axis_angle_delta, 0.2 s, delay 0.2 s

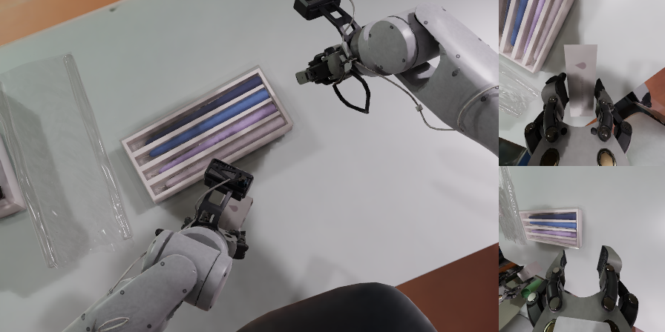R 547 -191 139, 25 42 -87, 21 -90 -37, 61. L 341 30 119, 27 -25 -93, -66 -75 1, 48. Camera 192 33 1288, 20 -6 -98, -29 -96 0

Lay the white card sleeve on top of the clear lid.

right position: 0.0 0.0 0.0; gripper: 6.0
left position: 5.5 -0.6 0.2; rotation: -0.23 -0.78 0.58 0.5; gripper: 4.5
